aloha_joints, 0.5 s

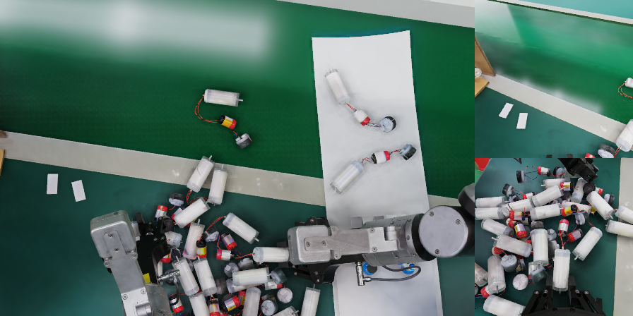R joints 11 52 -38 -112 15 28 47, 301 -63 34, 7 71 -70, 99 -10 -1, 20. L joints 13 15 32 -120 -39 37 56, 380 148 35, 75 11 -65, 14 -99 0, 19. Camera 271 16 955, 19 -3 -98, -18 -98 0
[0.221, 0.264, 0.563, -2.091, -0.676, 0.642, 0.982, 0.28, 0.190, 0.910, -0.665, -1.960, 0.259, 0.482, 0.825, 0.29]

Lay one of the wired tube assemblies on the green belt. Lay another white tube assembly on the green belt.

[0.209, 0.235, 0.544, -2.166, -0.706, 0.729, 1.037, 0.00, 0.212, 0.942, -0.624, -2.028, 0.300, 0.548, 0.844, 0.00]
